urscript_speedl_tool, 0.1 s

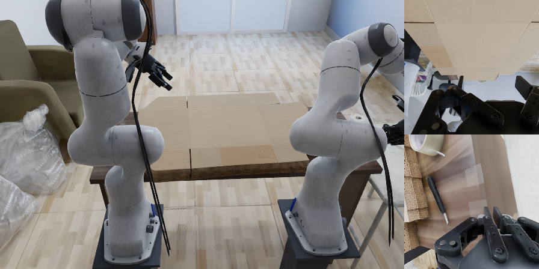R 766 858 1087, -50 82 27, 83 55 -13, 12. L -128 621 1180, 70 71 4, -5 0 100, 87. Camera 895, 0 60 80, 100 0 0

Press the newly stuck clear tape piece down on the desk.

speedl(in_tool([0.006, -0.069, 0.031, -0.92, -0.35, -0.39]), a=5) # right
rq_move(219) # right
speedl(in_tool([0.000, 0.000, 0.000, 0.00, 0.00, 0.00]), a=5) # left
rq_move(1) # left
